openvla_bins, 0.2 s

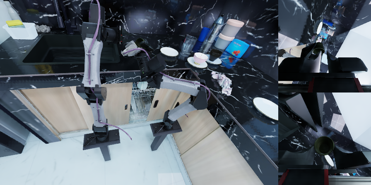R 11 -276 650, -27 -94 22, 74 -35 -57, 61. L -54 -298 622, 58 -26 77, 7 -93 -36, 20. Camera 416, 11 -68 -72

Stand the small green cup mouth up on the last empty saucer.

127 128 128 128 128 128 156 128 128 128 128 128 128 60
